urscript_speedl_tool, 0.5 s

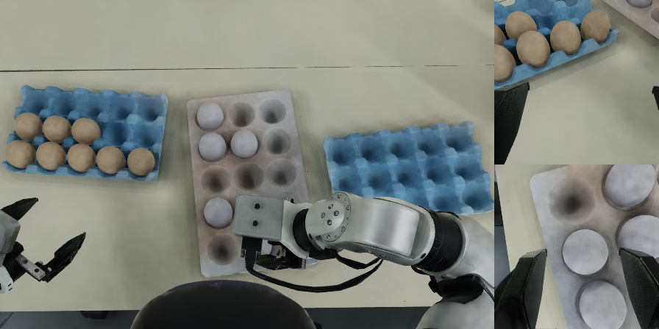R 20 644 130, -52 85 5, 14 3 99, 48. L -255 624 151, 49 47 73, 83 -1 -56, 81. Camera 725, 0 94 35, 100 0 0

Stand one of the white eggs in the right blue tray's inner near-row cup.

speedl(in_tool([-0.028, 0.006, 0.043, -0.01, 0.00, -0.01]), a=5) # right
rq_move(110) # right
speedl(in_tool([0.000, -0.001, 0.000, 0.01, 0.00, 0.00]), a=5) # left
rq_move(0) # left
